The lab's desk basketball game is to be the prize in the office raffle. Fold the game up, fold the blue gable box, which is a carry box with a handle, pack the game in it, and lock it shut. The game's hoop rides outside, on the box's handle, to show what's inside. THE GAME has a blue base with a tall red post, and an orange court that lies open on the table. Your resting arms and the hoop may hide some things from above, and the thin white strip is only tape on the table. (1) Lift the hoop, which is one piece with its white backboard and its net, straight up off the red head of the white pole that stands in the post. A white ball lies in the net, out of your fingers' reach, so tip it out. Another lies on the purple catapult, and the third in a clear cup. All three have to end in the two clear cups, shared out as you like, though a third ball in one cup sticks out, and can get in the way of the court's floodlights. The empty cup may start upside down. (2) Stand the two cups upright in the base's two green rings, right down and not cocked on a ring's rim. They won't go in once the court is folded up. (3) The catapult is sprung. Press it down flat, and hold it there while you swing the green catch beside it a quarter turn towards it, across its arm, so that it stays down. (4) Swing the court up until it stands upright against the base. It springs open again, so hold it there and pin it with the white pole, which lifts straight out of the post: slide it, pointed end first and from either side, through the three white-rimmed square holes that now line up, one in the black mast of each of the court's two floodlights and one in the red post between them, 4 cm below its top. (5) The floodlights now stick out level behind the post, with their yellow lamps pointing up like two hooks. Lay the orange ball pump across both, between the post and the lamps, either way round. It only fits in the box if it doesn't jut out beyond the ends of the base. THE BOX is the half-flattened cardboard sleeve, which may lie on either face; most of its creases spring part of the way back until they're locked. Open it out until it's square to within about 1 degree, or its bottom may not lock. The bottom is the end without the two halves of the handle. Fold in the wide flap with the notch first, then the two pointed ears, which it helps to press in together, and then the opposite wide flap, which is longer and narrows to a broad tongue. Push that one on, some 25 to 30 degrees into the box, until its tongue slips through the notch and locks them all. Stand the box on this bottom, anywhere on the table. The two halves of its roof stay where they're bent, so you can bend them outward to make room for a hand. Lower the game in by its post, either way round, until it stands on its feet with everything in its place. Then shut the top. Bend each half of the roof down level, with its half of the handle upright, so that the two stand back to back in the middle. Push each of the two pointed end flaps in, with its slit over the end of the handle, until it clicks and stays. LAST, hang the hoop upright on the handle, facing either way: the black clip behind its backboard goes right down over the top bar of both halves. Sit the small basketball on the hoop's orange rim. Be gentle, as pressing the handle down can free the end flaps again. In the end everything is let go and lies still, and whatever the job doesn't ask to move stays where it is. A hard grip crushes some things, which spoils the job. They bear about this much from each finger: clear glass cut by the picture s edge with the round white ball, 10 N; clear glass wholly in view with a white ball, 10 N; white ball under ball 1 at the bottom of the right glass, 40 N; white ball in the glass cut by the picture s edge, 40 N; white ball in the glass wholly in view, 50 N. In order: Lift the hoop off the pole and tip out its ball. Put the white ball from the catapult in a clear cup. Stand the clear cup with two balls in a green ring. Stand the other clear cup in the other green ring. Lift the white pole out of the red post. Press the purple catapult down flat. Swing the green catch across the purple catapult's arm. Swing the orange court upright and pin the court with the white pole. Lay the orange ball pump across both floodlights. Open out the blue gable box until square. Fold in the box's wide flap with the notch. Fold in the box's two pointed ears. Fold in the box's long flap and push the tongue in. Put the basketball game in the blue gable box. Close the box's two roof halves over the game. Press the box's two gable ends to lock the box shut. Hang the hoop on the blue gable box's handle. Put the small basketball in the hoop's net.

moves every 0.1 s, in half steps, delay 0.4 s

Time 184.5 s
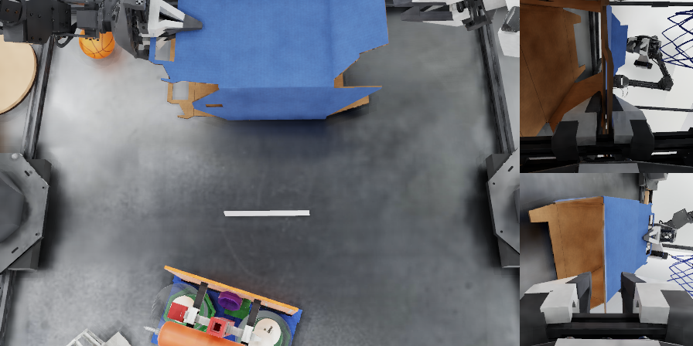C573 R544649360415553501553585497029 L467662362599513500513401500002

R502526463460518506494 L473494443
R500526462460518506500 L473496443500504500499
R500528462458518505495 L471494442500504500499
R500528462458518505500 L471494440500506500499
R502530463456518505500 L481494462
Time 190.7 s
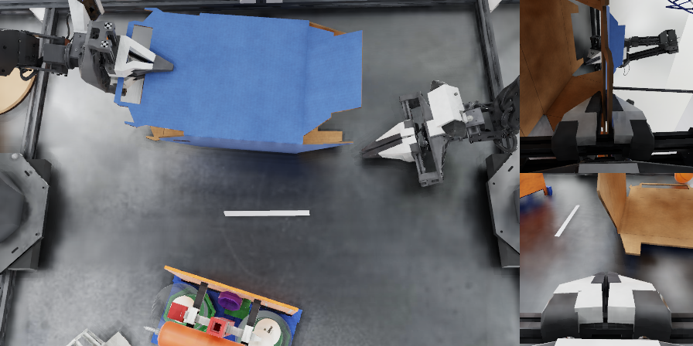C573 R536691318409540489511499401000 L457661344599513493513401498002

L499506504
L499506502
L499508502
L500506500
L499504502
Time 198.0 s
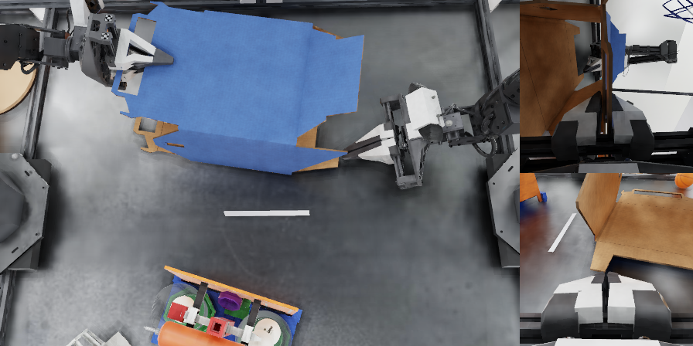C573 R527689317409540492509500400000 L457661347599514493514401500002

R502516488
R501518490
R500518487
R502516492
R505512497
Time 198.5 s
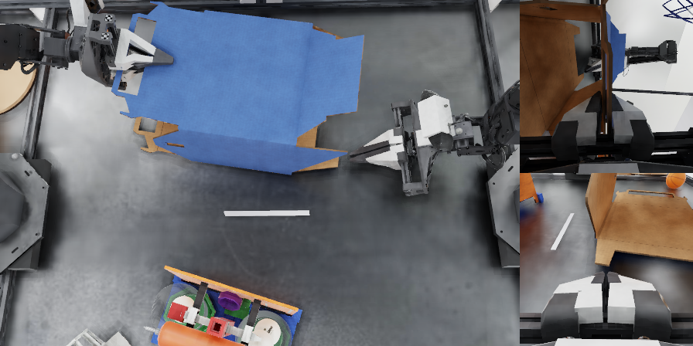C573 R530689316408539497504501400000 L457661347599514493514401500002

R507510504
R506510506
R505510504
R504510506
R504508506
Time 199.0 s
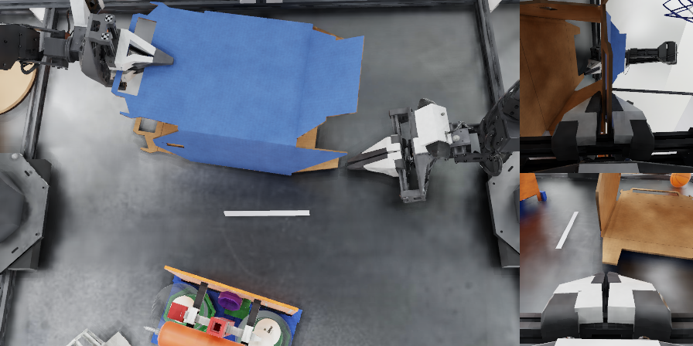C573 R529691313408539497504501400000 L457661346599514493514401499002

R503504503
R503502505
hold
hold
hold
hold
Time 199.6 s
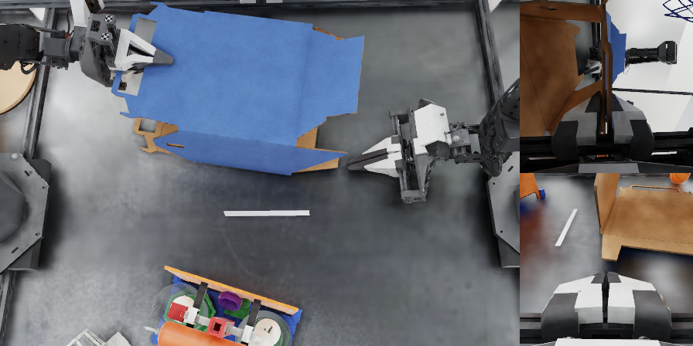C573 R530692314408540497503500400000 L457661346599514493514401499002

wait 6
R488502498
R477506499
R471506499
R467504498
R468500502
R467498504
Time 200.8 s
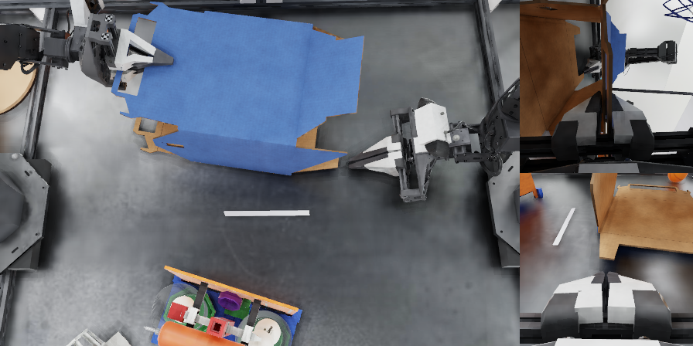C573 R529692314409540498502500400000 L457661346599514493514401499002

R465482503
R465468503
R463454503
R461446502503496505500
R459446503503496505500
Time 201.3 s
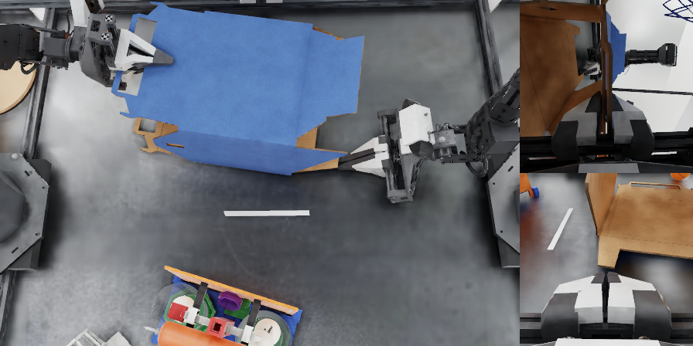C573 R525693314409541498502499400000 L457661346599514493514401499002

R454448504503498505500
R452456505
R448458504503498505500
R450464505
R449466507503498505500
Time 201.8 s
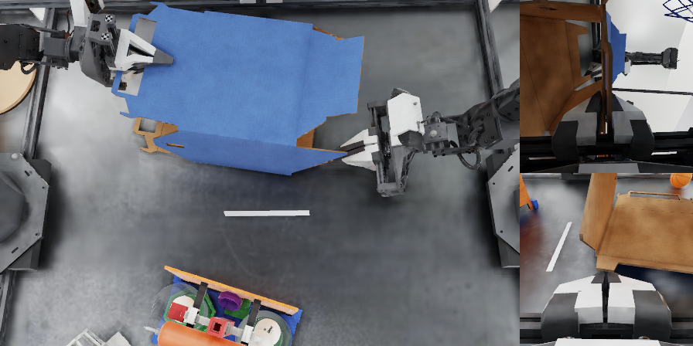C573 R519686315409542497502498400000 L457661346599514493514401499002

R461472504503498505500
R470472503504498508500
R499476504501500509500
R515474505503500509500
R519476506502500507500
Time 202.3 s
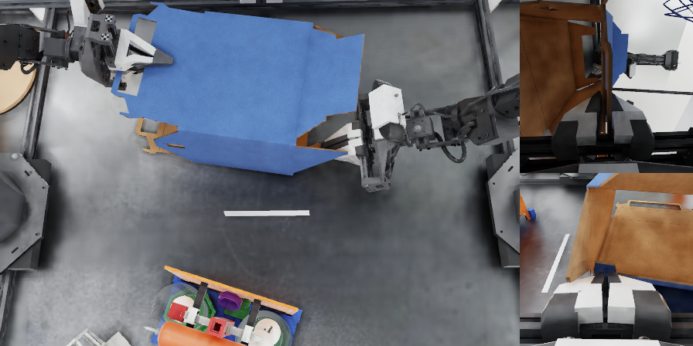C573 R512683316410544497503498400000 L457661346599514493514401499002

R522482509
R521486507
R519486506
R515486505
R513488506
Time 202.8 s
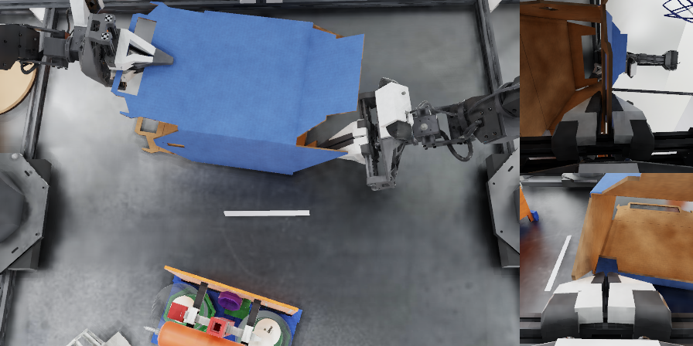C573 R515681316410542496504499400000 L457661347599514493514401500002

R508488507503500505500
R511490506
R510488508
R507488504
R501488504
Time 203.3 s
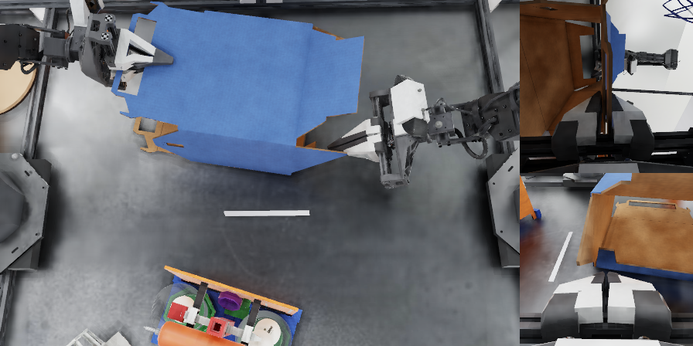C573 R520681316409542496504498400000 L457661347599514493514401500002

R495490503
R495490503
R494490504
R495492503
R495496503
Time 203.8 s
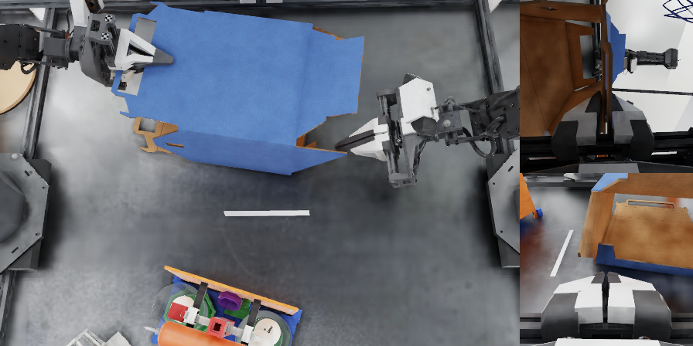C573 R522680317409541496504499400000 L457661347599514493514401500002

R497496501
R497498503
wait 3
R503504497484496503522
R512510489468492506522
R518518491458492505538
R520520490456492507524
R516520489458490505535
R513518485458490505524
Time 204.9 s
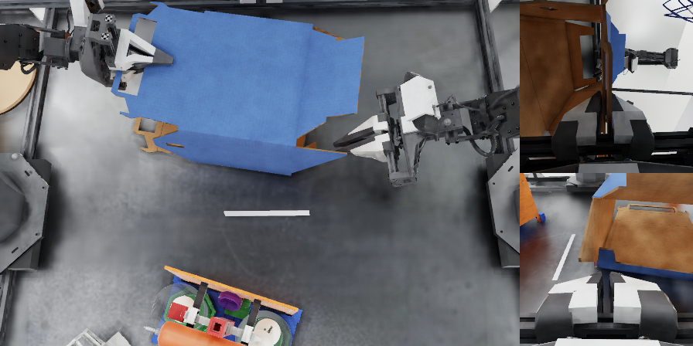C573 R522679316408539493505495400012 L457661346599514493514401499002

R499516489467492504519
R490514492474494502507
R472510497485496501500
R458506499492496499500
R450506498
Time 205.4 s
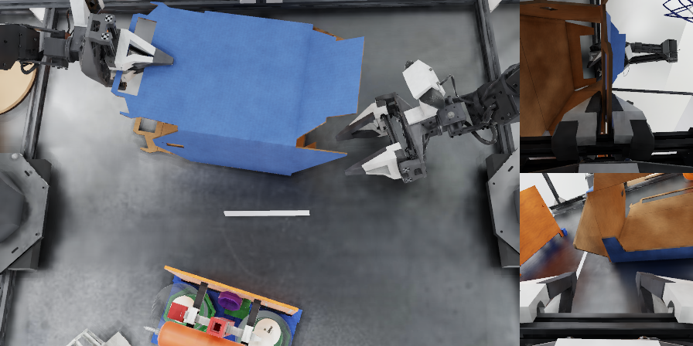C573 R525682314407528476512463408067 L457661346599514493514401499002

R448508498
R457508503498494499500
R465506503497488501500
R480506508497482503493
R488504511497480503493
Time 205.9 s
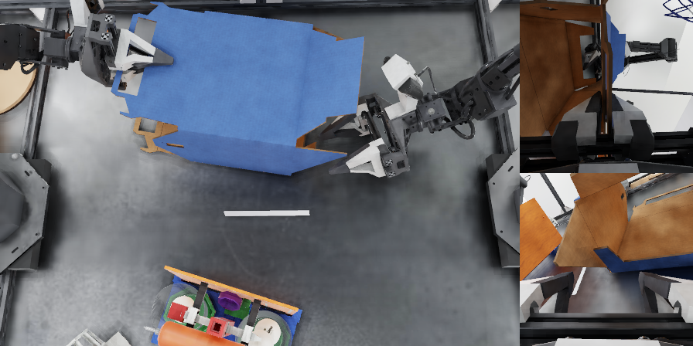C573 R516683316407525473514458410070 L457661346599514493514401499002

R493500515494484504492
R496498513494490504500
R498498514494496504494
R498500514493500502500
R496500513491506501494
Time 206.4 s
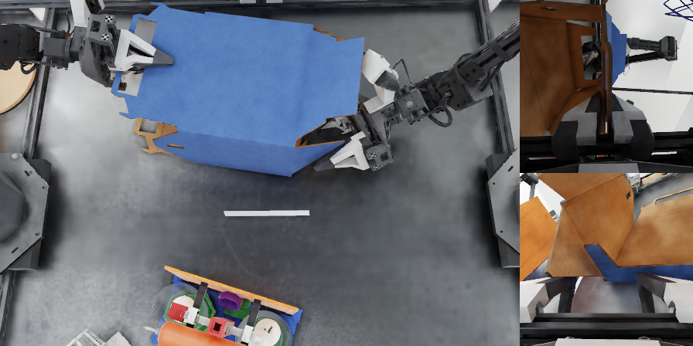C573 R511684317411523462525456414063 L457661346599514493514401499002

R497500516492510499500
R494500517492514499495
R495500515490518497500
R496500513491522495500
R497502510492524493500
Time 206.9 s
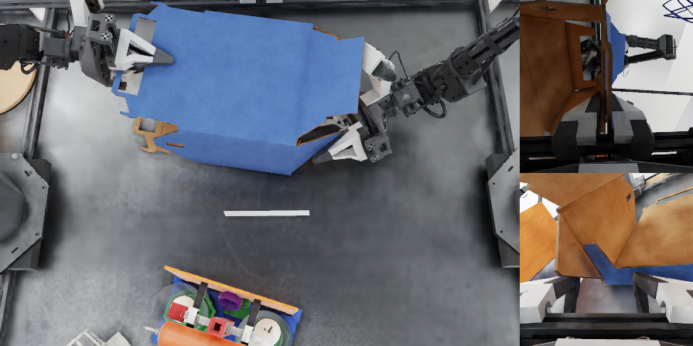C573 R511684318411520460527453416055 L457661347599514493514401500002

R496502507494524492500
R494498506495524490500
R496496505496518492500
R497496501499512496500
R510492501499506497500
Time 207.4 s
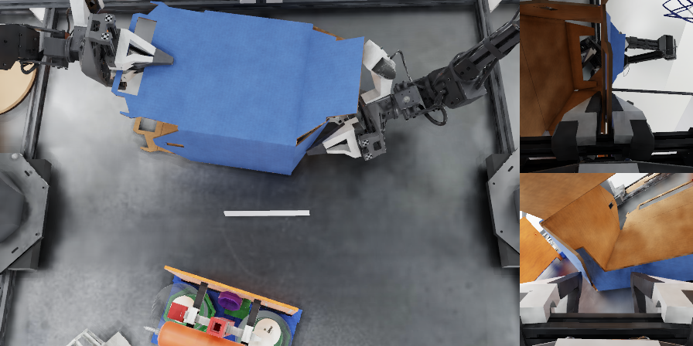C573 R510684322406521474512447416051 L457661347599514493514401499002

R522490503
R541484509
R555484512
R555482512
R537488504
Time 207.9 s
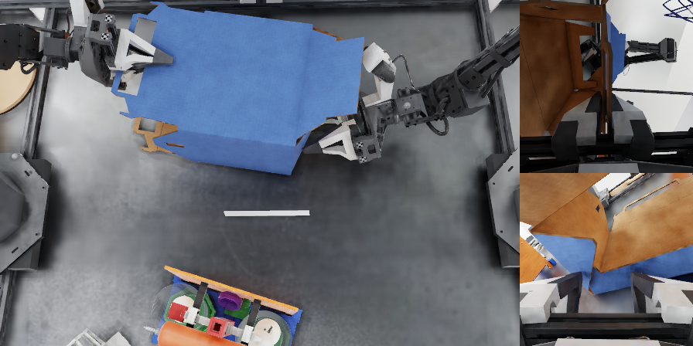C573 R509684323405524481503446416051 L457661346599514493514401499002

R530492499
R528492497
R530492499
R527494502
R523494501
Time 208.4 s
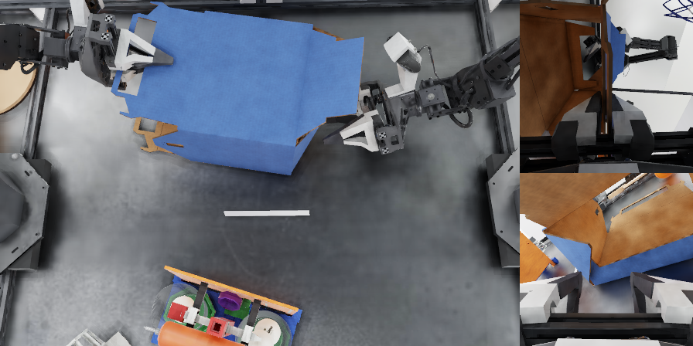C573 R518681325405524482502445416051 L457661346599514493514401499002

R521494499
R522494497
R521494499
R518496497
R510498495
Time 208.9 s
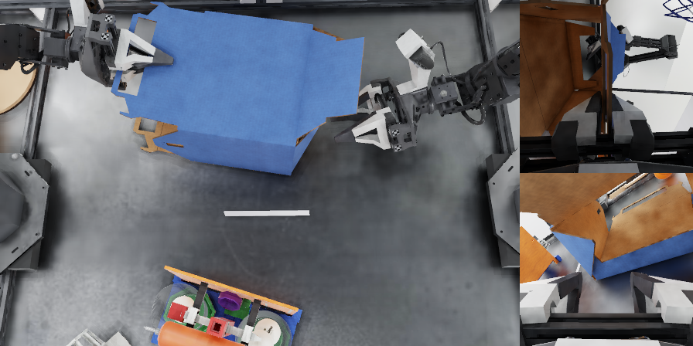C573 R522680326405524482503446416051 L457661346599514493514401499002

R508500494
R506500494
R506500496
R506500496
R503500497
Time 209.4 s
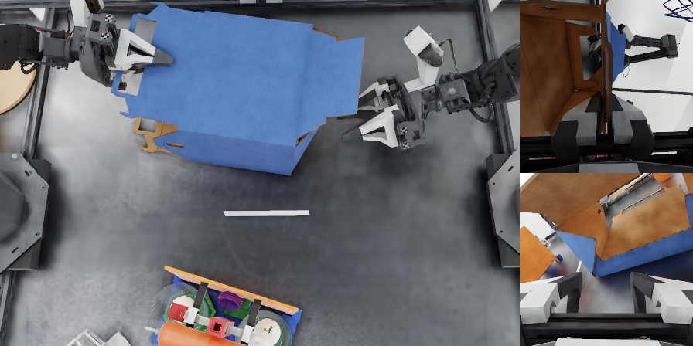C573 R525679326405524482503446416051 L457661346599514493514401499002

hold
hold
hold
hold
R524496516509502499489
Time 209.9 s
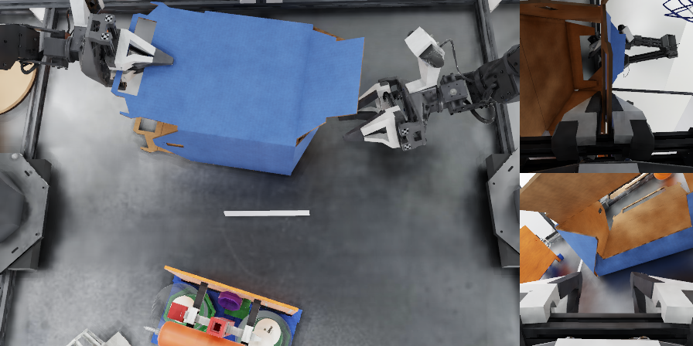C573 R525679326405524481503445416051 L457661346599514493514401499002

R550494533517504499489
R546496534515504499494
R535496547521504499488
R524494556528502497488
R520492561528504499493
R522490575530506497488
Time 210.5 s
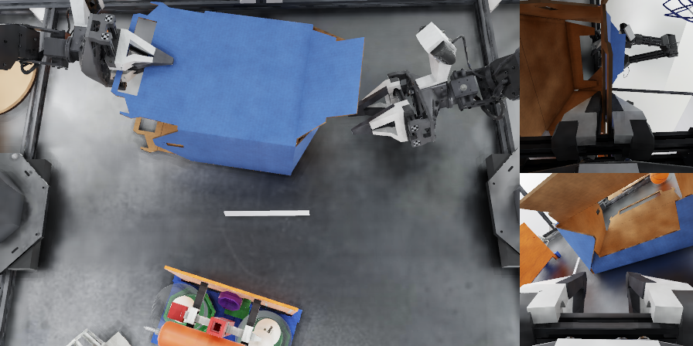C573 R531678331404525486500451413040 L457661346599514493514401499002

R521488576534504499489
R518490573532504498493
R519490576532504498489
R521488578534504499490
R520488574532506500495
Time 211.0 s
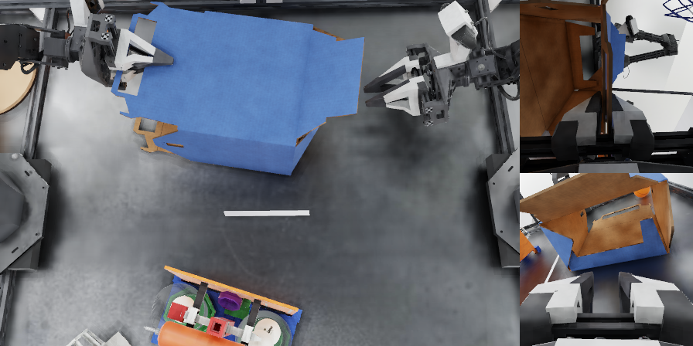C573 R536677340404528492498467406022 L457661346599514493514401499002

R506488571528506499493
R490490568525504500494
R460494552517502499500
R434498535508502501500
R424502513
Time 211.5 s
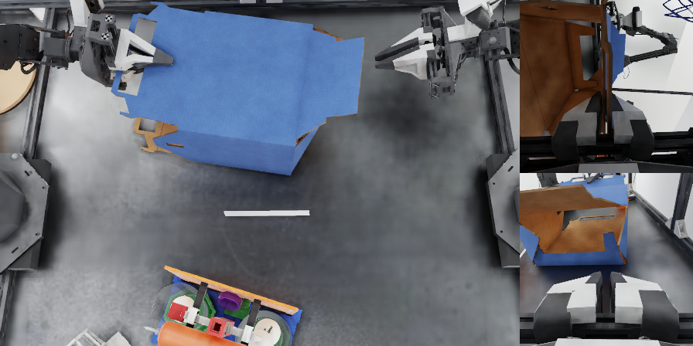C573 R541674357405530503494491401000 L457661346599514493514401499002

R428502502
R451502490
R468500481
R477500474
R479498468
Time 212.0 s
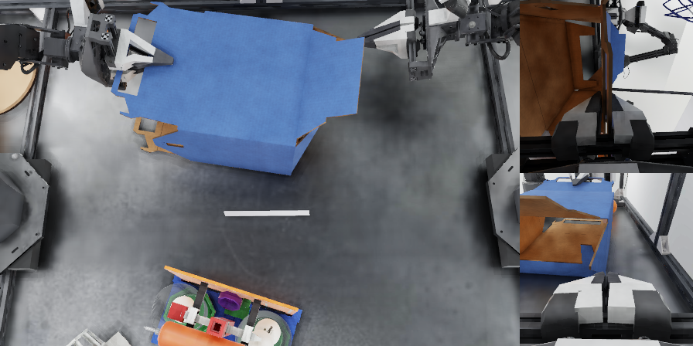C573 R531673363405530506493499400000 L457661346599514493514401499002

R476496465
R473494466
R467494466
R466494470
R462494475
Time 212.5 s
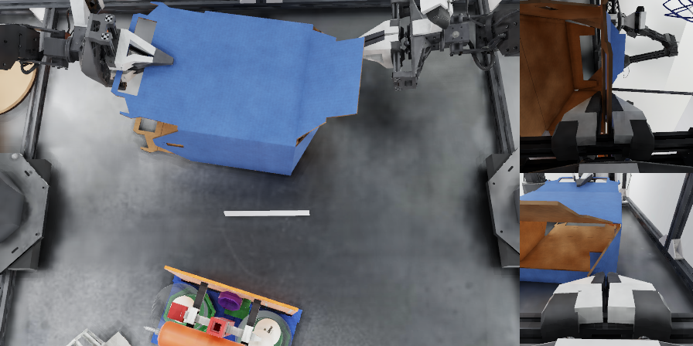C573 R527674358405530507492498400000 L457661346599514493514401499002

R461496479
R461496483
R461496485
R471494493
R480494498
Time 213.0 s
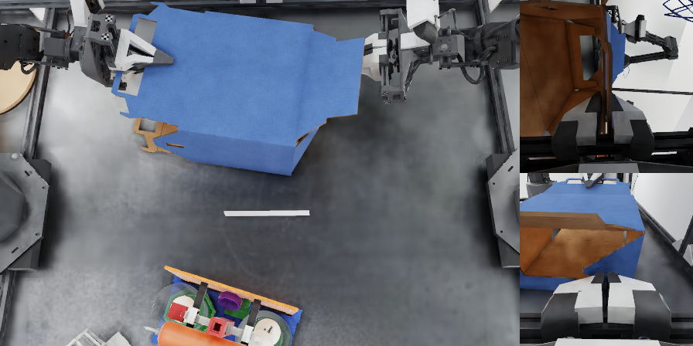C573 R521673353405530507492498400000 L457661346599514493514401499002

R507494498
R530494493
R558494492
R578496494
R576498487501504498500
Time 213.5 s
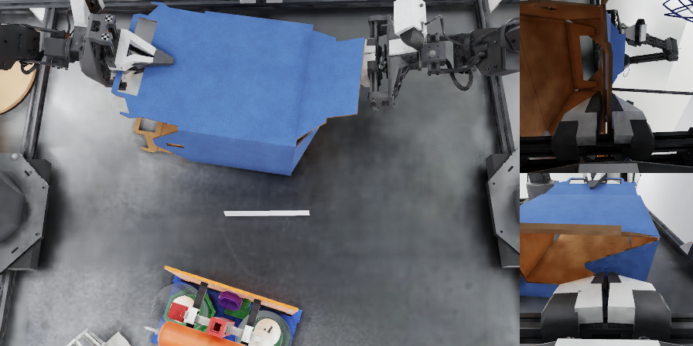C573 R517674350405531507492498400000 L457661346599514493514401499002

R568502474
R548506457500504494500
R532508447499506491500
R522510452499506491500
R510508470498504493500
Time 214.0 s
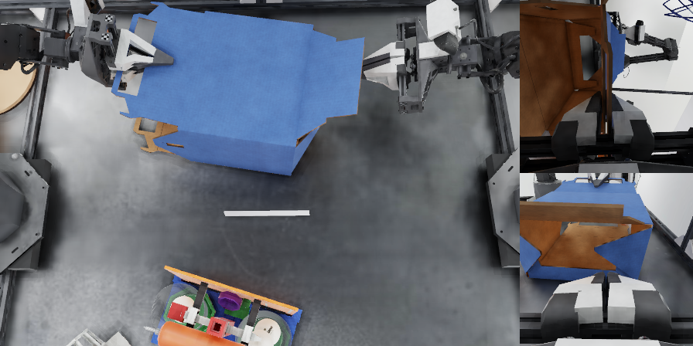C573 R529673348405531507492499400000 L457661346599514493514401499002

R508508475497504495500
R506508475497504495500
R507510471497502495500
R506510475497502495500
R505508478497502495500
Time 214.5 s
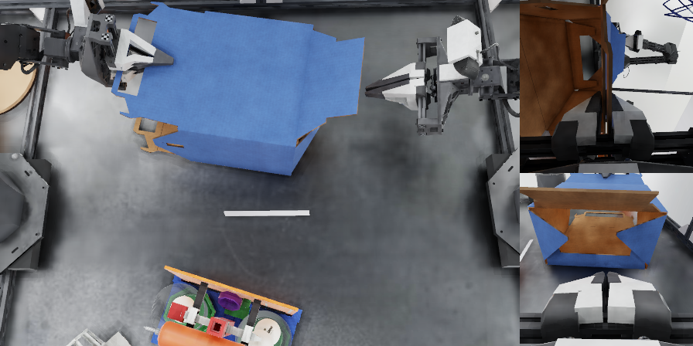C573 R535673339407535511489500401000 L457661346599514493514401499002

R505510478497502495500
R505510478497502495500
R507508479497502495500
R504508487
R502508492
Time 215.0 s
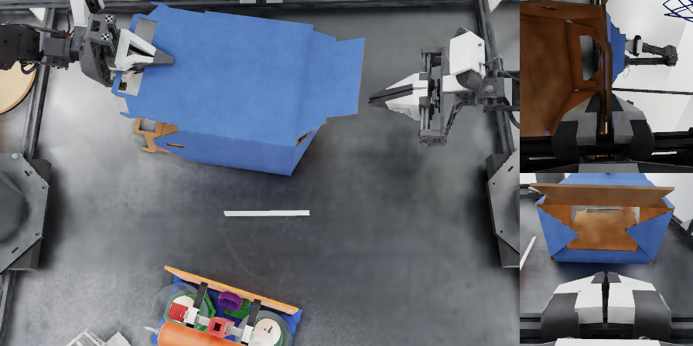C573 R537674335408538513486500401000 L457661346599514493514401499002

R501508496
R500506494
R500506494
R500508494
R501506496
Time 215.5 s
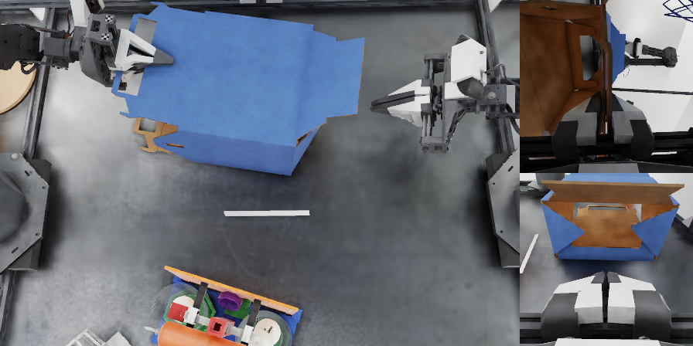C573 R537674333409539514485500401000 L457661346599514493514401499002

R501506498
R501506498
R501504498
hold
hold
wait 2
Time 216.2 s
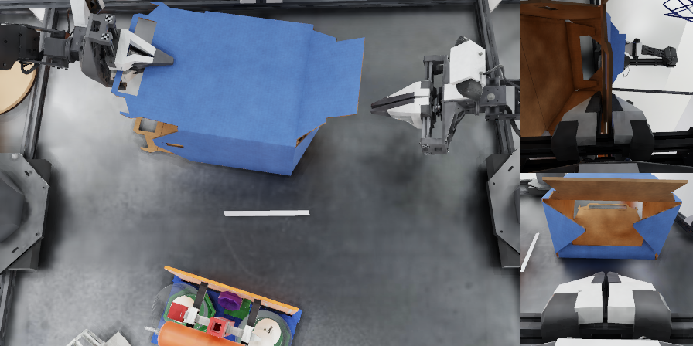C573 R537675332409540513485500401000 L457661346599514493514401499002

R498470499
R496440499 L501502498
R494424498502498501500 L499502496
R493418502 L500500494
R492412506504496499500 L499500491
R491416508 L499500491
R487422508505498491500 L498500493
R480426510502498486500 L500500494
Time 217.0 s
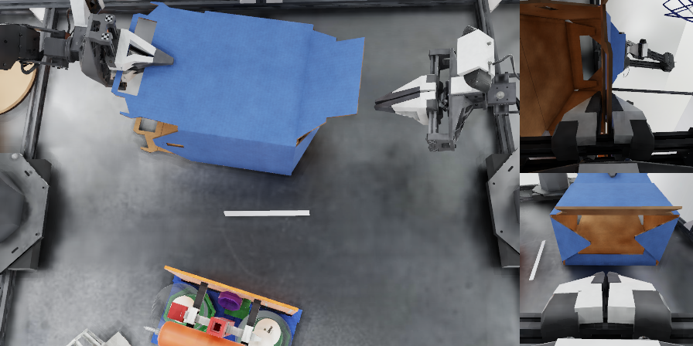C573 R537665331409541512486497401000 L457661346599514493514401499002

R471446512504498476500 L500500494
R464466513504498468500 L500500494
R459480516504500463500 L500500494
R458486520502500461500 L502498494
R459488522503500459500
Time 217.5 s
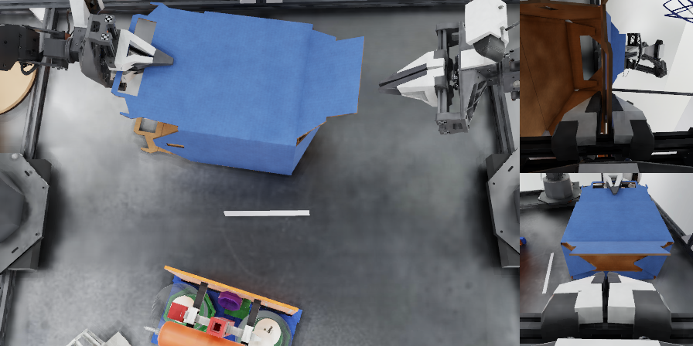C573 R535652331413549509487495401000 L457661346599514493514401500002

R458488524505500460500
R461488523507498465500
R459490522506498468500
R467502517504498480500 L504498495
R480508515505500491500
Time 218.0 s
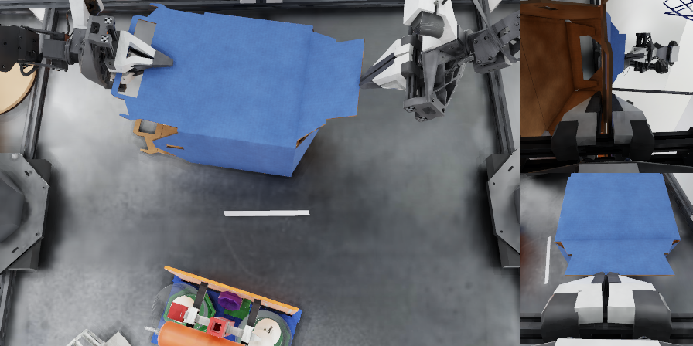C573 R528652332431572506485494401000 L457661346599514493514401499002

R494518513507502504500
R499522510506502515500
R503528505505502523500
R503524509505504529500
R501516515505508531500
